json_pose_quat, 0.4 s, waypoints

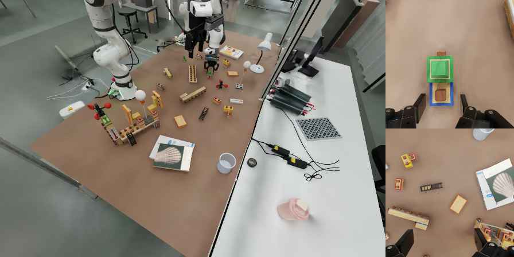R 560 -501 475, 5 -6 -100, -7 -100 6, 89. L 463 75 18, 6 -23 -97, -96 -29 1, 55. Camera 865 -1173 860, -23 55 -80, 89 46 6
{"right": {"position": [0.560, -0.501, 0.475], "rotation": [0.029, 0.999, -0.035, 0.025], "gripper": 0.089}, "left": {"position": [0.463, 0.075, 0.018], "rotation": [0.074, 0.797, -0.593, 0.093], "gripper": 0.055}}

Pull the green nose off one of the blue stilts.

{"left": {"position": [0.465, 0.070, 0.017], "rotation": [0.076, 0.803, -0.582, 0.102], "gripper": 0.014}}
